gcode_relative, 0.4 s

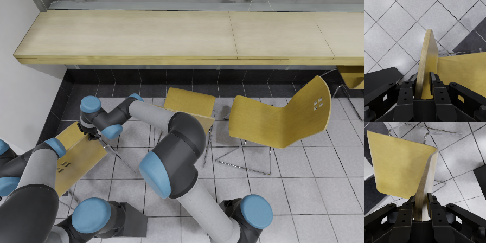R 378 445 80, -5 38 -92, -52 -80 -30, 13. L 139 643 95, -17 13 -98, 71 70 -3, 15. Camera -81 -11 988, 51 -3 -86, -2 -100 2

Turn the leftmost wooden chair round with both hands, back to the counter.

T1 G91 G1 X-0.1 Y6.9 Z-0.5 A0.2 B0.0 C4.8 S3.1
T2 G91 G1 X-13.8 Y-13.8 Z-0.4 A0.2 B0.2 C4.8 S3.9
